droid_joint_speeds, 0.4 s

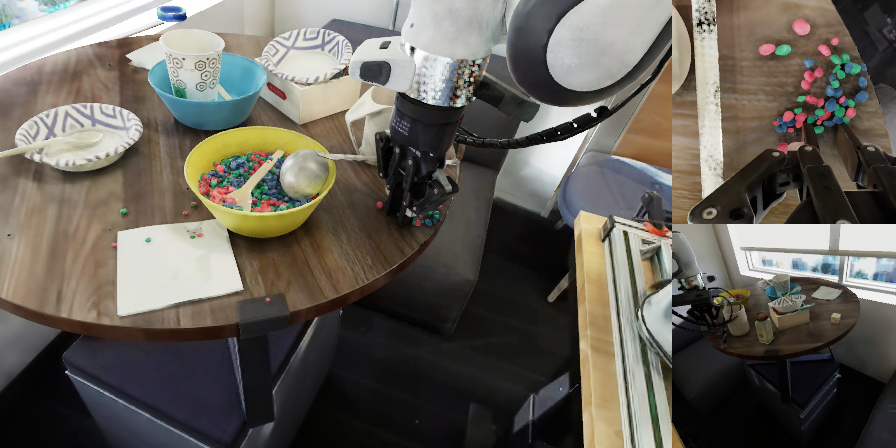R joints 6 -6 4 -153 1 149 -42, 413 72 14, 0 0 -100, -76 64 0, 20. Camera 362 524 382, 21 -71 -67, -92 -37 10

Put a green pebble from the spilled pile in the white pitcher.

[0.00, -0.01, 0.00, 0.00, 0.00, -0.01, 0.00, 1.00]
